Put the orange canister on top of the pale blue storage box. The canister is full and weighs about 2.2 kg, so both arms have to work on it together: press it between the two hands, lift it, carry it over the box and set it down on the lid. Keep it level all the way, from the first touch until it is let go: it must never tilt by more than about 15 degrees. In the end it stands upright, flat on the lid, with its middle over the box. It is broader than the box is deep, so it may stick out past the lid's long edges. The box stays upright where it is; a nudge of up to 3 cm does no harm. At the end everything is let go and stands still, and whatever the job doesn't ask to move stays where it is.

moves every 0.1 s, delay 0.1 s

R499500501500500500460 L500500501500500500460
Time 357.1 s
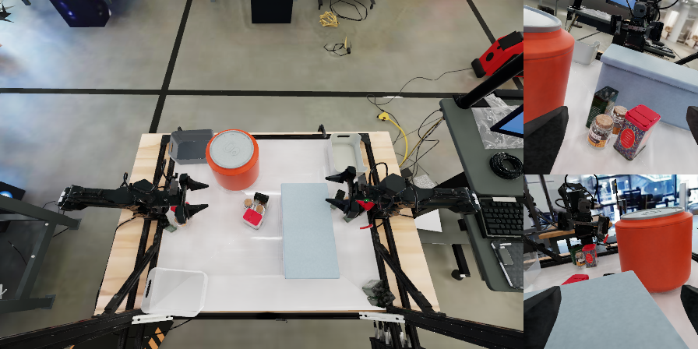C565 R556684323401506513514514598080 L453688319598511513516472405080

R497500502500500499460 L500501503500500501460
R493500506501501498460 L499501508501501501460
R490499509502501497460 L498501511502501502460
R485499513502500497464 L496502514504502503464
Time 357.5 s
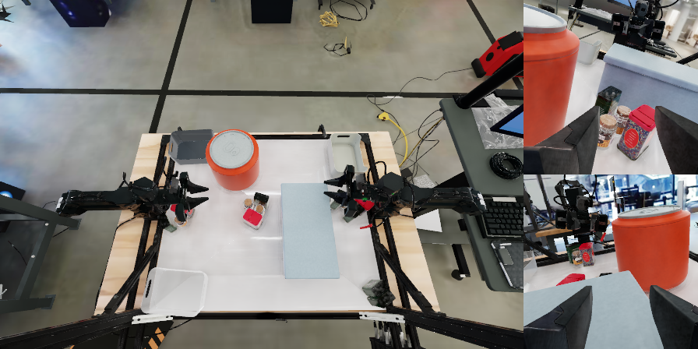C565 R554684325401508514515513598029 L453688321598512513516472405028

R481499516501499496479 L495501517504502502481
R478498519502498496500 L494504520505502503500
R475498521502498495500 L493503522505501504500
R474500523502498496500 L492503524506501504500
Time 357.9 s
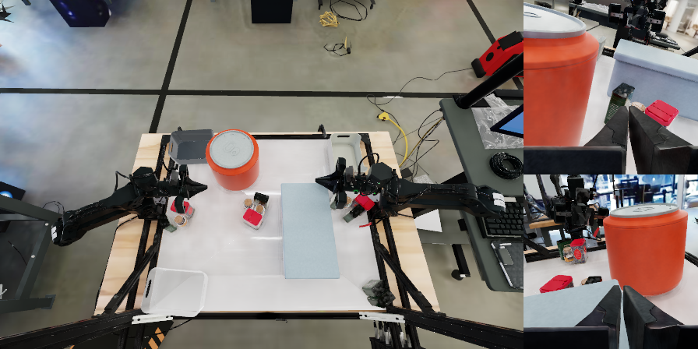C565 R546684332402513514515509598000 L451689329598516512515477404000

R472501524501497496500 L492504525506501504500
R481502518500498497500 L495502517504502503500
R480500517501497498500 L495502517504502502500
R476503520502496498500 L493503522504501502500
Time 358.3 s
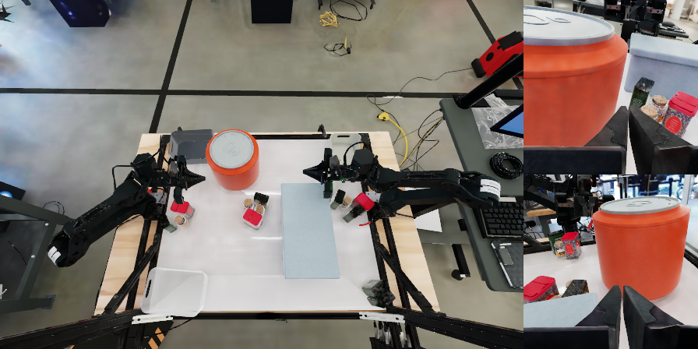C565 R537685341403520511513508599000 L448690337598519511514484402000

R475501522502496499500 L492501523505501502500
R475503521501496499500 L494501522505502502500
R474505522502496499500 L495503523504503502500
R474505522502496499500 L495503523504503501500
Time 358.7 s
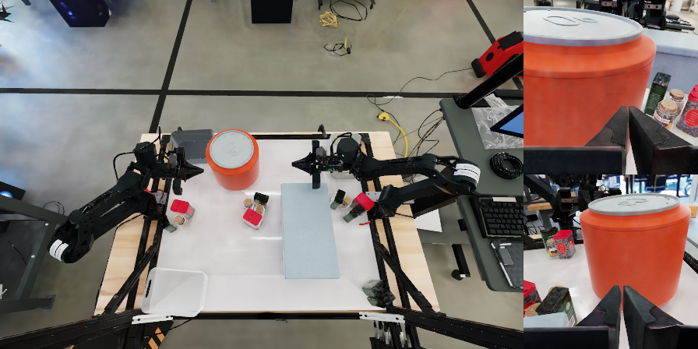C565 R527687349403522506508506600000 L446691346597521510513489401000

R474506521502496499500 L495503524505503501500
R475507520502497500500 L496504523504503501500
R477506517502497500500 L497503520504503500500
R485504512 L498503513
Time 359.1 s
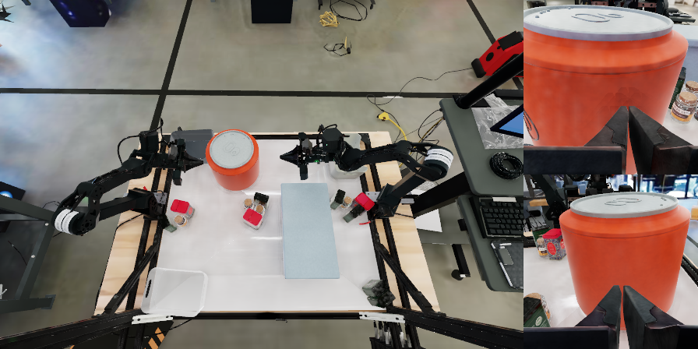C565 R516689358402522502503503600000 L444693355597522507508494401000

R488504509502498500500 L499502511501502500500
R489504508 L499502510
R490503507 L499501509502502500500
R492503506501499501500 L500501508
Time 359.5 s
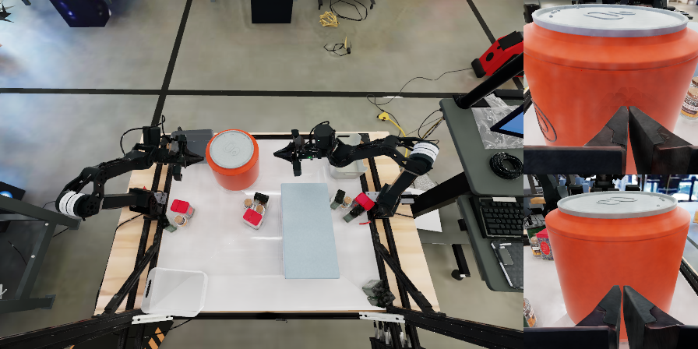C565 R511691361402522501501501600000 L443693359598522504505496400000

R493504505 L500501507501501500500
R494502504 L500501505
R496502503 L500501503
R496502502 L500501503500501500500
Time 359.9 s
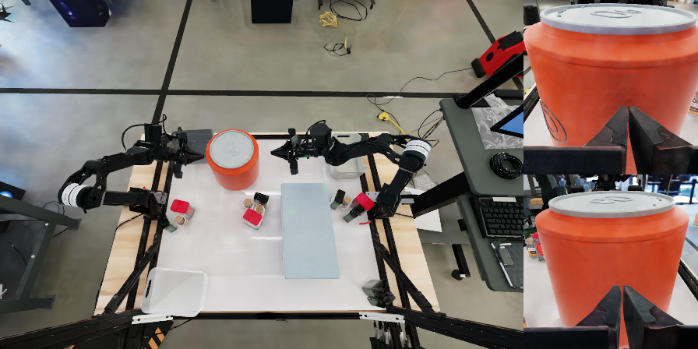C565 R509692363402521500500500600000 L443694361598522503504497400000

R496503503 L499501503
R496502503501499500500 L500501503
R496502502 L500501503500501500500
R498502501 L500500502
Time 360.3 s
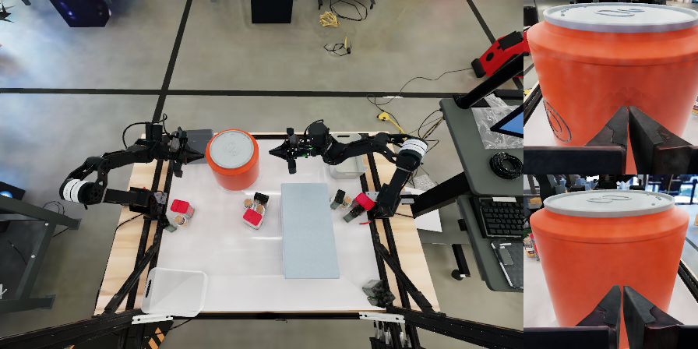C565 R507692364402521500499499600000 L443694363598522502503498400000

hold
hold
hold
hold
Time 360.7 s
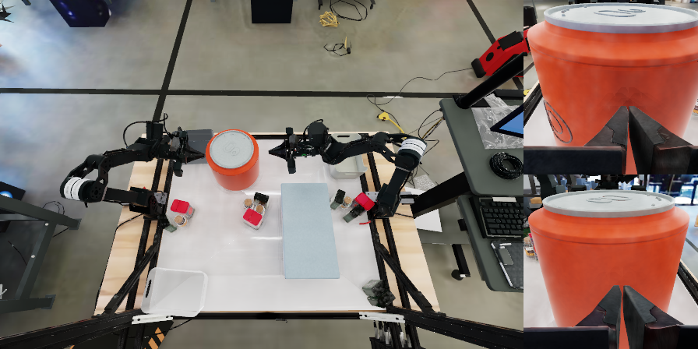C565 R507692364402521499499499600000 L444694363598522502502498400000

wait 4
R497501499
R494499499 L501500499
R489498497 L503500498
R487498497 L504500497
R491499498 L503500498
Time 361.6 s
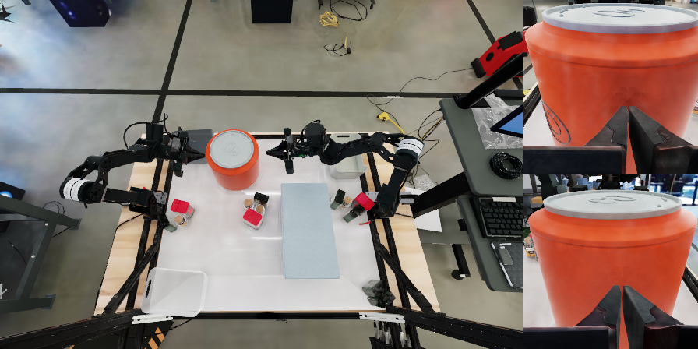C565 R505692363402521499499499600000 L444694363598521502502498400000

R492498499 L502500499
R492499499 L503501498
R491499498 L503500498
R495499499 L502500499
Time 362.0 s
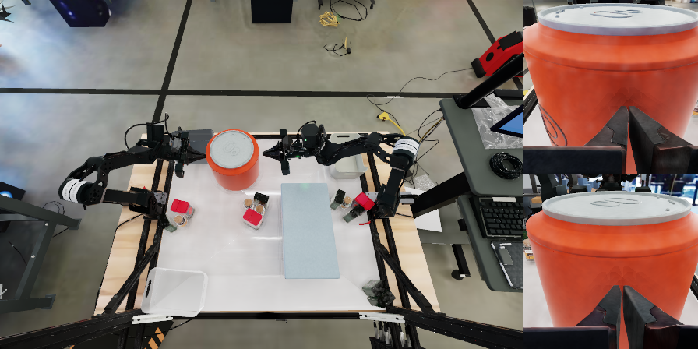C565 R501692362402521499498499600000 L445694362598522502502498400000

R496499500
R495500500 L501501499500501500500
R495500500 L501501499
R497499500
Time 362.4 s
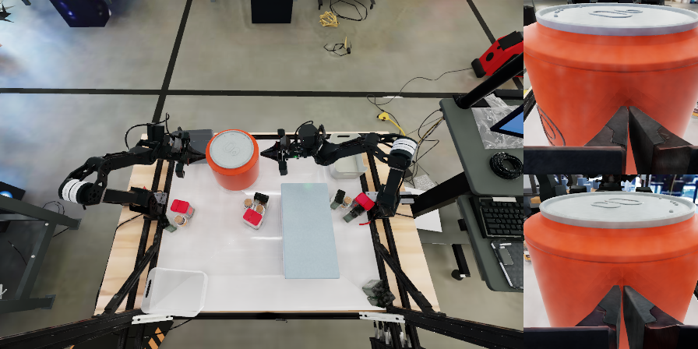C565 R499692362402521499499499600000 L446694362598522501502498400000

R497499500 L501500500
R496501500
R496500499 L502500500
R497499500500500501500
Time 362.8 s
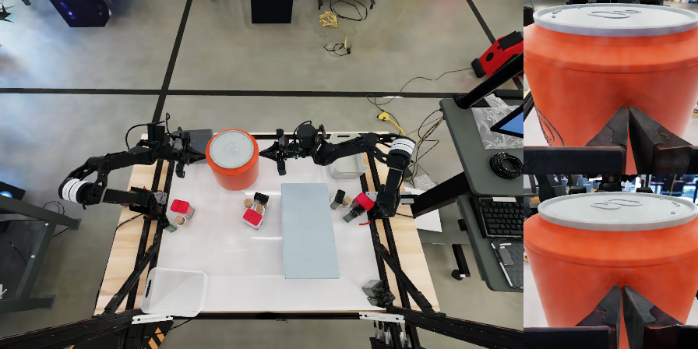C565 R498692362402521499499499600000 L446694362598521501501498400000

R498499500
hold
hold
hold
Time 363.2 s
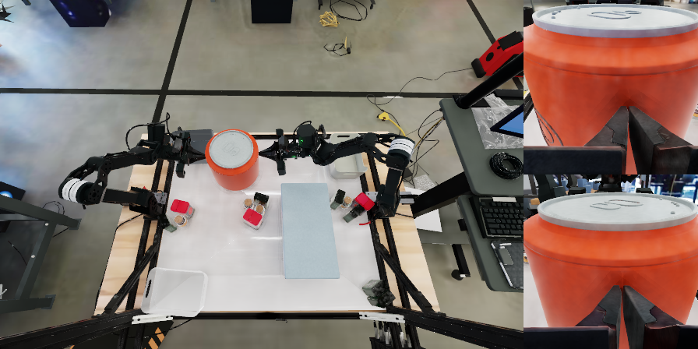C565 R497692362402520499499499600000 L446694362598521501502498400000

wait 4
R498496499501499501500 L501499499
R496494498502499502500 L502498499501501499500
R495489498502499503500 L502498499
R495488497502499503500 L502497499502502499500
R495486497502499504500 L503495499
R495484497502499504500 L503494499
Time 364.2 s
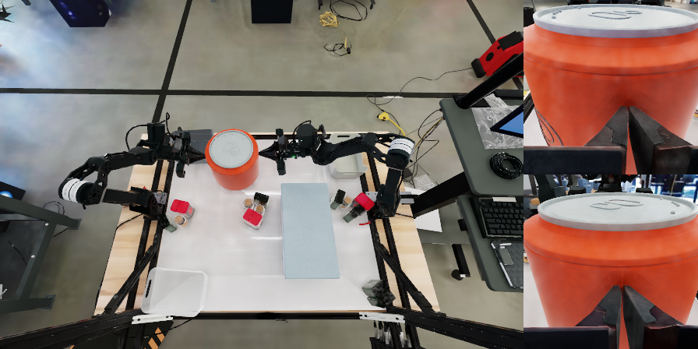C565 R497692363402521499498499600000 L446694362598521502502498400000

R495484497502499503500 L503493499
R495483497502499503500 L503491499
R495480496502499503500 L503488498
R496479496502499504500 L503486497502502498500
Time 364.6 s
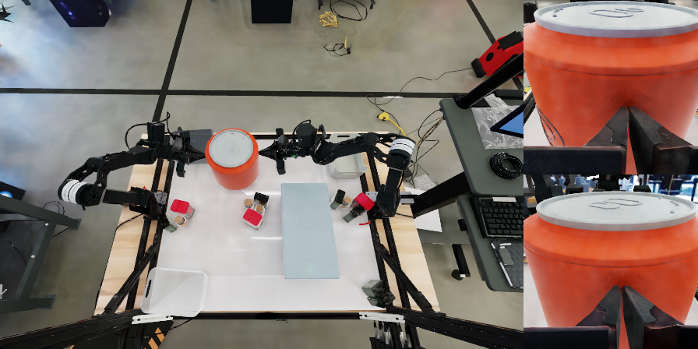C565 R497692363402522500500499600000 L446694362597523503504498400000

R496476496502498504500 L503482497502503498500
R496473496502498503500 L503480497502503498500
R496468496502498503500 L502475498502502499500
R497465496502499503500 L502472497502502499500
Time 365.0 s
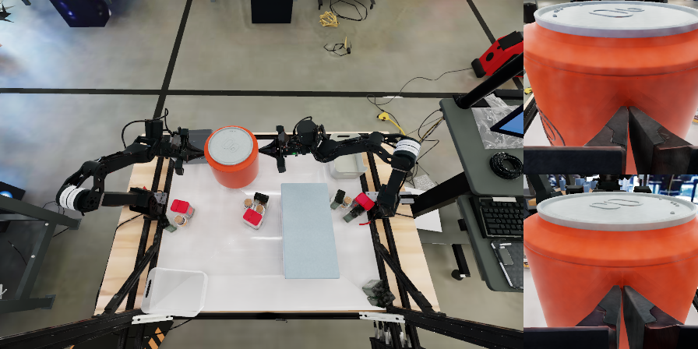C565 R497687363402522500500499600000 L446689363597523503504497400000

R497462495502499503500 L502467497502503498500
R498460495502499503500 L503466496501503498500
R498459495501498503500 L503463496502502498500
R498458496501498503500 L502462495
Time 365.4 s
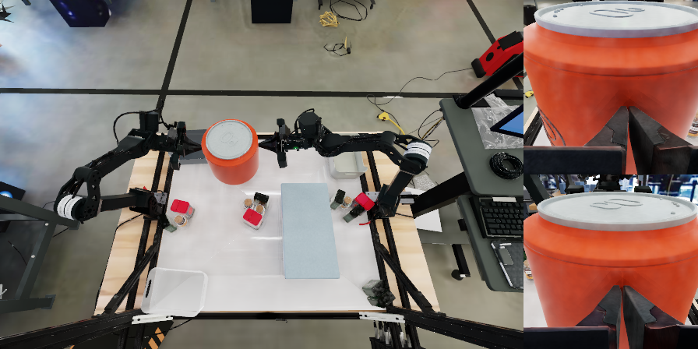C565 R497676363402522500500499600000 L446678363597523503503498400000

R497458495502499503500 L502463495501502499500
R497460494502499503500 L502464496501503499500
R498462495501499503500 L502467496501503498500
R498464495501498502500 L502469496502502498500
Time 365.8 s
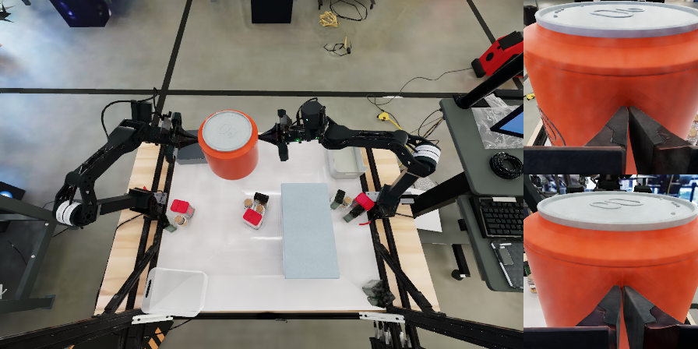C565 R497664363402521500500499600000 L446666363597523503504497400000

R498469495502498502500 L503473496502502499500
R498473495502498503500 L503476495502502499500
R498480495 L502483495501502499500
R497483495 L502486496501503498500
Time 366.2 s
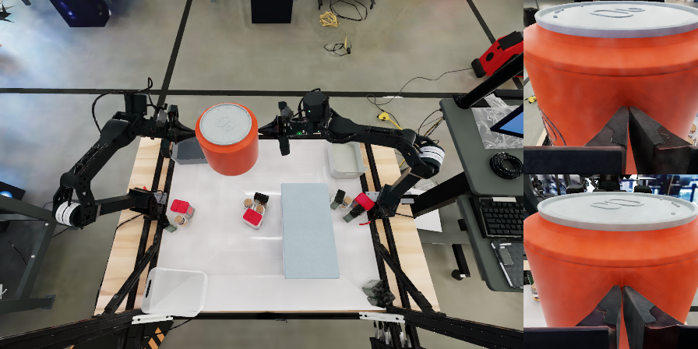C565 R497656363402521500500499600000 L446658363597523503504498400000

R497487495 L502490496502503498500
R497489495 L503493496501502498500
R498490494 L503495496
R498490494 L503495496502503499500
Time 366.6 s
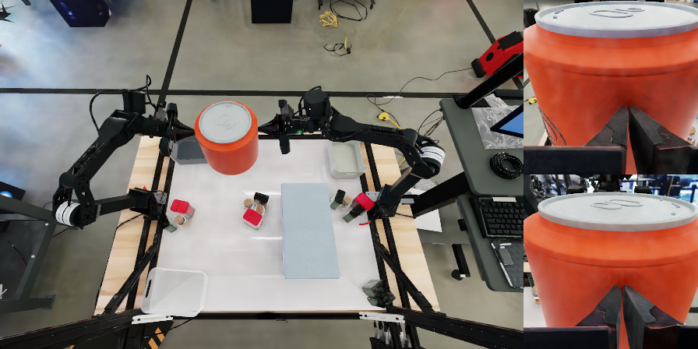C565 R497654363402521500500499600000 L446656363597523504504498400000

R497491494 L502495496502503499500
R497491495 L502495496501503498500
R497491495 L502495497501502498500
R497491495 L502494496502502498500
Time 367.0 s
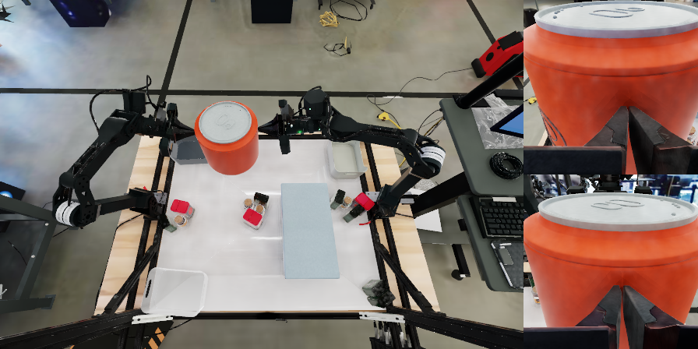C565 R497654363402521500500499600000 L446656363597523503504498400000

R497491495 L503495496501502499500
R497492495 L503495496
R497492495 L503495496502503499500
R498491495 L502494496502503498500
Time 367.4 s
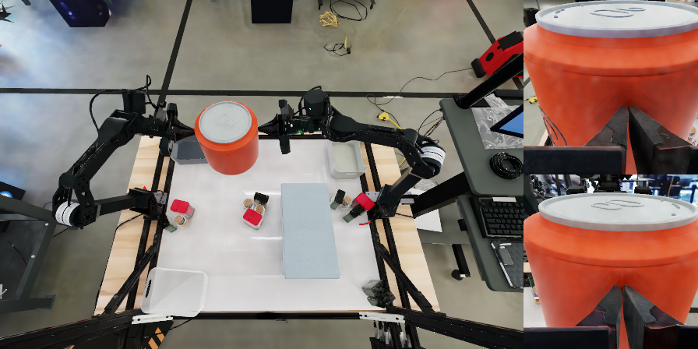C565 R497654363402521500500499600000 L446656363597523504504498400000

R497490495 L502495496501503498500
R497491495 L503495496501502498500
R497492495 L502495496
R497493495 L502495496501503499500
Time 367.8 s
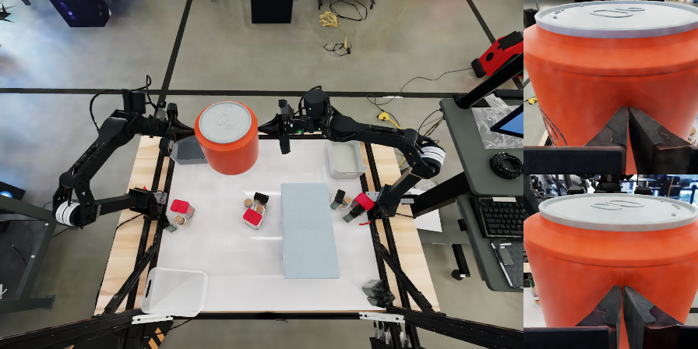C565 R497654363402521500500499600000 L446656363597523503504498400000

R497491494 L503494496501503499500
R498492495 L503494496502503498500
R498491495 L502495496502502498500
R497492495 L502495496
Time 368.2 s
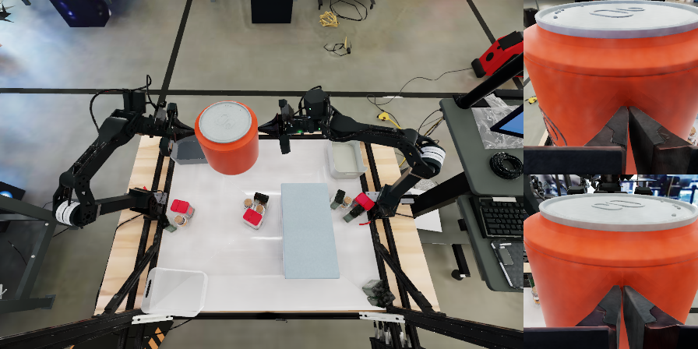C565 R497654363402521500500499600000 L446656363597523503504498400000

R497492495 L503495495501503499500
R497492495 L502495496
R497492495 L503494496501502498500
R498491495 L503495496502502498500
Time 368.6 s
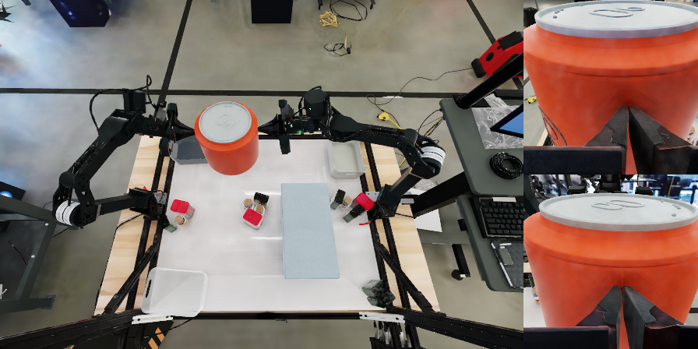C565 R497654363402521500500499600000 L446656363597523503504498400000

R498491495 L502495496502502499500
R497492495 L502495496501503499500
R497492495 L502495496501503498500
R497492495 L503495496501503498500
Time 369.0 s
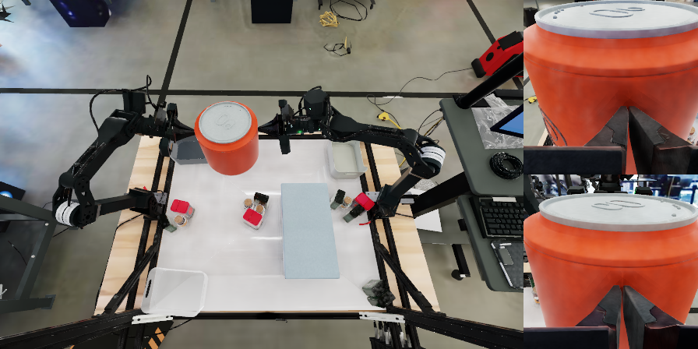C565 R497654363402521500500499600000 L446656363597523503504498400000

R497492495 L503494496502502498500
R497492495 L502494496
R497492495 L502495496501503499500
R497492495 L503495496501503499500
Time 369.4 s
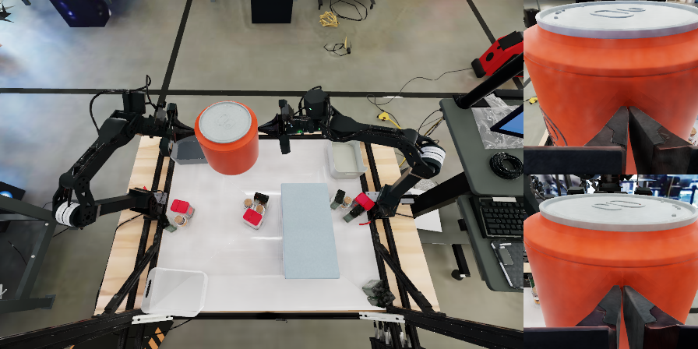C565 R497654363402521500500499600000 L446656363597523504504498400000

R497492495 L503494496502503498500
R498491496 L502495496501502498500
R498491495 L502495496501502498500
R497492494 L503495495501503498500
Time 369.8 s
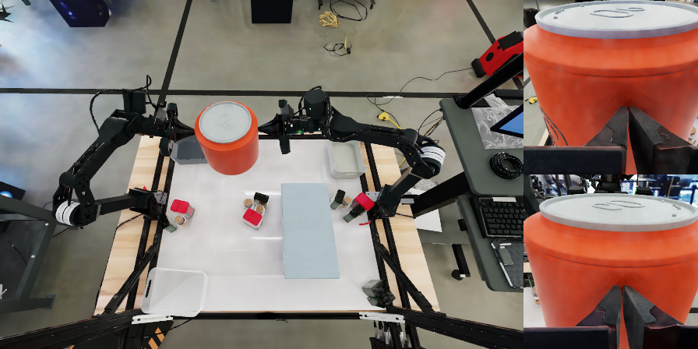C565 R497654363402521500500499600000 L446656363597523503504498400000

R497492495 L503494496502503499500
R497492495 L502495495501502499500
R497492495 L502494495502502498500
R498491495 L503495496502503498500
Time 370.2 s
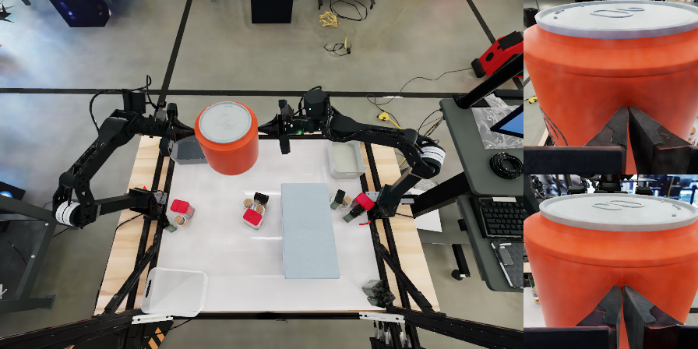C565 R497654363402521500500499600000 L446656363597523503504498400000

R498491495 L503495496501503499500
R497492495 L502494496501503499500
R497491495 L502494496501503498500
R498491495 L503495496502502498500
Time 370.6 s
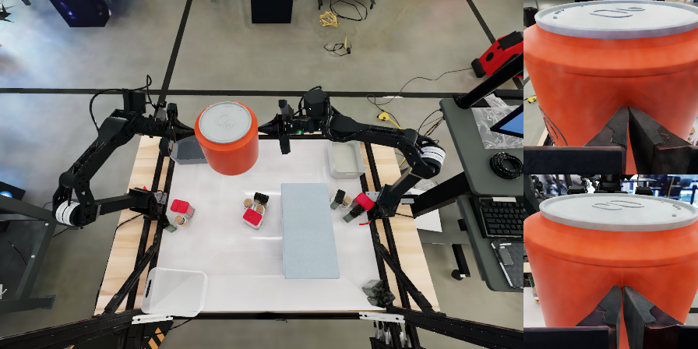C565 R497654363402521500500499600000 L446656363597523503504497400000

R498491495 L503495496
R499492495 L504494495501502499500
R499491493 L505494494501503499500
R503492490501500502500 L508495492501503498500
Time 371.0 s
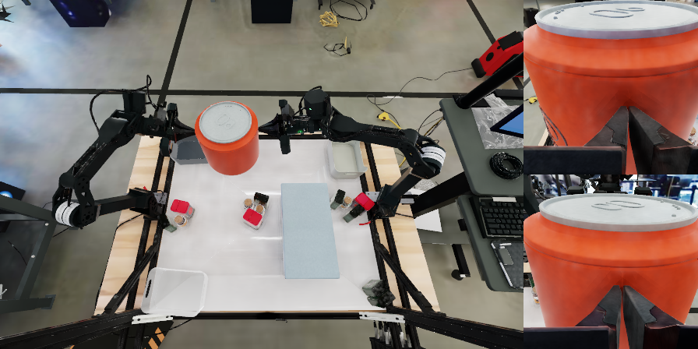C565 R498654363402521500500499600000 L446656363597523504504498400000

R506493487 L511495489502503498500
R511492485 L515494485501504498500
R514493483501500502500 L518493484502504498500
R516493480 L520494482501504498500
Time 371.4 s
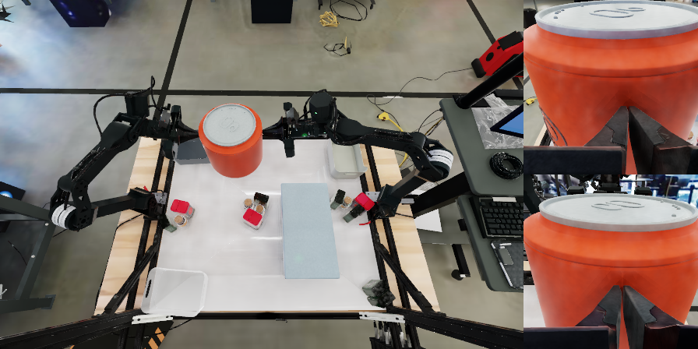C565 R502654359402521501501499600000 L451656360597523502503498400000

R517493479501500502500 L520494481501503498500
R516493479500501502500 L520494481501503498500
R515493479 L519494481502503498500
R508493486 L512494486502503498500
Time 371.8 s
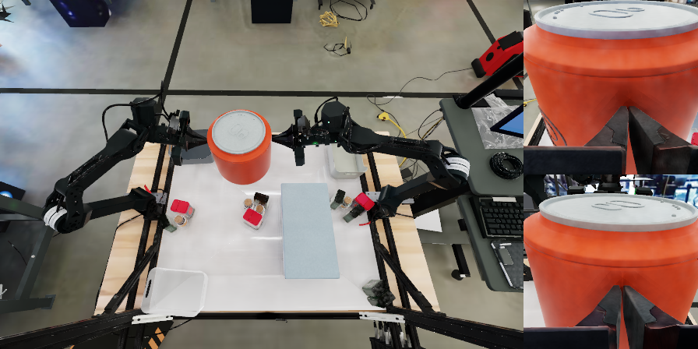C565 R509653352402522503503499600000 L458656354597523500500497400000

R506493488 L510493488501503498500
R506494487501500503500 L510493488501502498500
R507492487501500503500 L511493487502502498500
R504493490 L507494490502502498500
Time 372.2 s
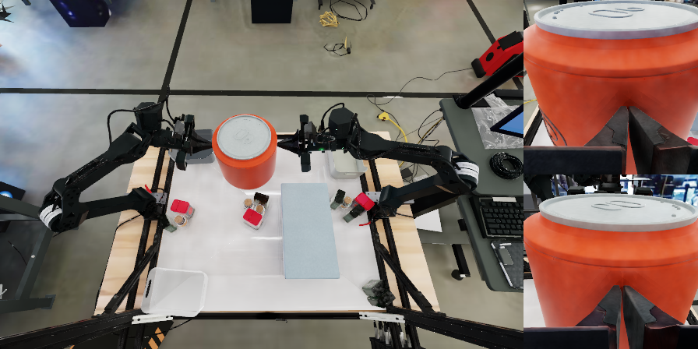C565 R513654348402521504504499600000 L462656350597523499499497400000

R502493491 L506494492502502498500
R502493492 L506494492
R501492492 L506493492
R501492493501500502500 L505493493
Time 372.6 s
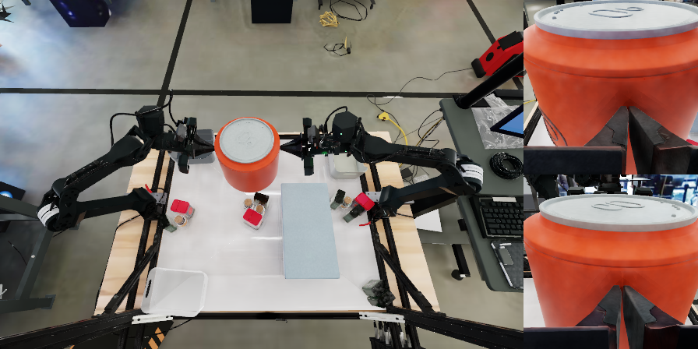C565 R515654345402521504504499600000 L464656347597523499499498400000

R501492493 L504493493501502498500
R500493495 L504494494501503498500
R499493495 L504494494
R500493495 L504494494
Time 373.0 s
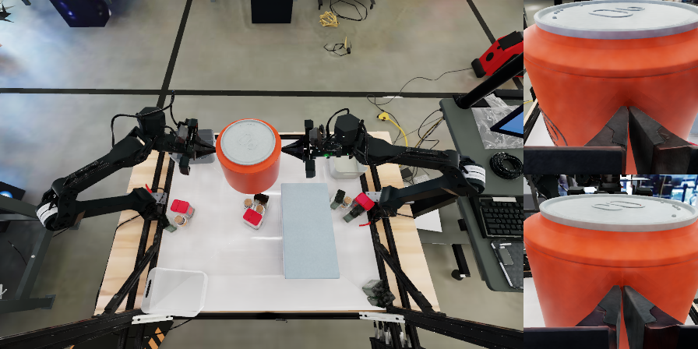C565 R516654344402521505505499600000 L465656346597523498498498400000

R499492496 L503493494
R498492497 L502494496
R498493498 L502494497
R498492497 L502494496
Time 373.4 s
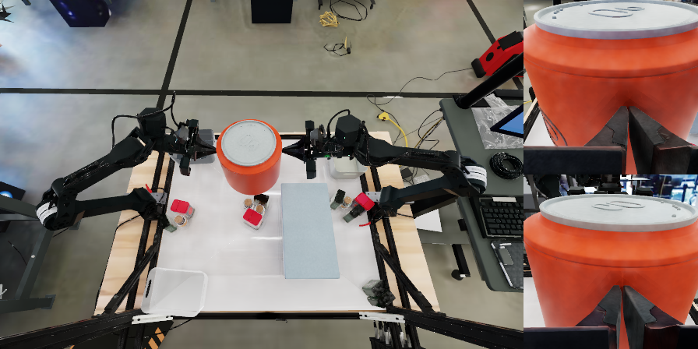C565 R517654343402521505505499600000 L465656345597523498498498400000

R498493498 L502494497
R498492498 L502493497
R498492498 L502493497
R498492498 L502493497
R499492496 L502493495
R500493495 L503493493
R503492489500500503500 L506493488
R506492485 L508493485501502498500
R507493480500501502500 L510493480501502498500
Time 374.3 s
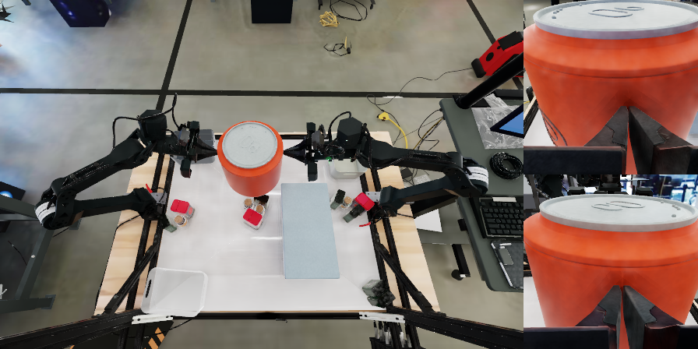C565 R518654340402521505505499600000 L466656343597524497498498400000

R508492477 L510492477501502497500
R507493474500501502500 L510492475500502497500
R506493474499501503500 L509492474500502498500
R506494474499501503500 L508492474500502498500
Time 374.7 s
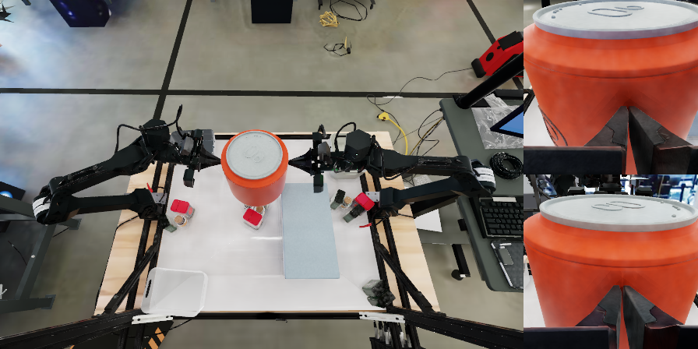C565 R521654331403521507506499600000 L470656334597524496496498400000

R506493475499501502500 L508492475501502497500
R505493476499502502500 L508491475500502497500
R505492476499502503500 L508492474500502497500
R506492476499502503500 L508491475500501497500
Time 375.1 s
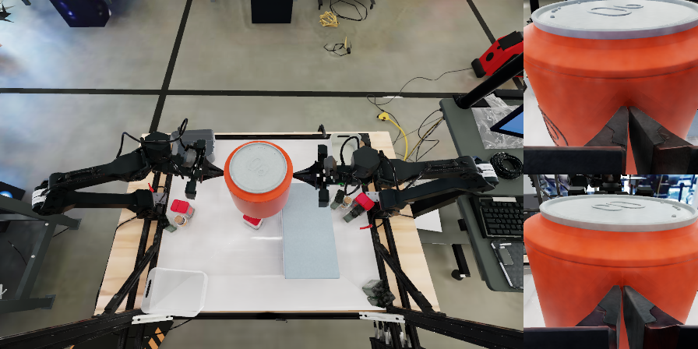C565 R524654320403522508508499600000 L473657324597525494494498400000

R506493477 L508491475500501497500
R506494477499502502500 L509491476499501497500
R507494477498502502500 L510491476499501497500
R508493477498502502500 L510490477499501497500
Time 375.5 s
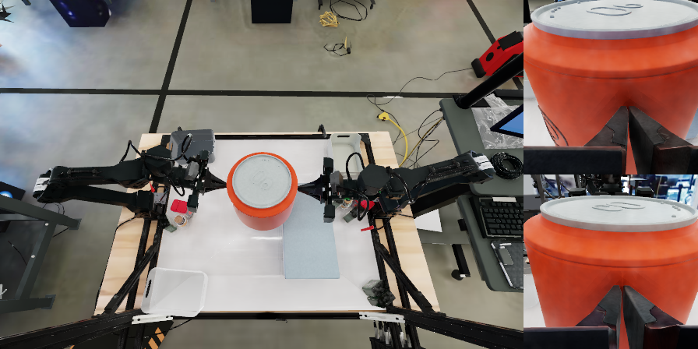C565 R527654310403521509509499600000 L476657315597525493492499400000

R509493478 L511490477499501497500
R510493479499502502500 L513489479499501496500
R511494480498502501500 L514490480499500496500
R506494489498502502500 L509490487500500497500
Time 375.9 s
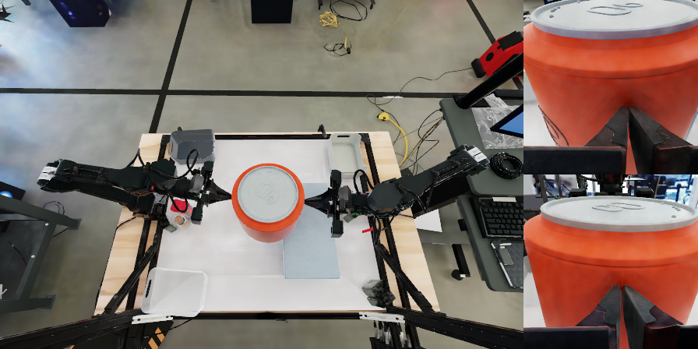C565 R531654300403521510510499599000 L480657306596525491491500400000

R506493492498502502500 L508489490499500497500
R507494491 L510488491499500496500
R508494491 L511489489499501497500
R505494495 L507488493499500497500
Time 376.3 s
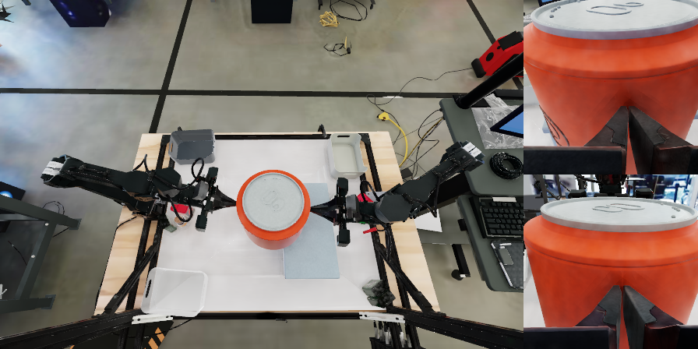C565 R535654295403521511511499599000 L484657301596525491491500400000

R504495497 L506489495499500497500
R504495497 L507490495499500496500
R504495498 L507490496499500496500
R503494499 L506490496499500497500
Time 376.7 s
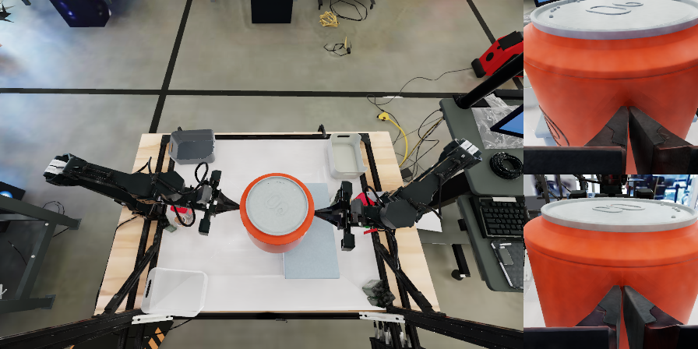C565 R537654293403521511511499599000 L485657299596525490490500400000

R503495499 L505489496499500497500
R502495499 L504488497499500497500
R502494500498502501500 L504489498499500497500
R503495500 L505489498499500496500
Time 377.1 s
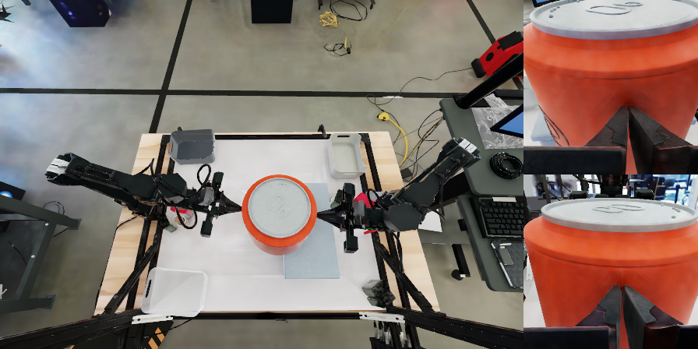C565 R538653292403520511511500599000 L487657298596525490490500401000

R502495501 L504489498499500496500
R500495501 L502490499500500497500
R499495502 L501490500499500497500
R499495502 L501490500499500497500
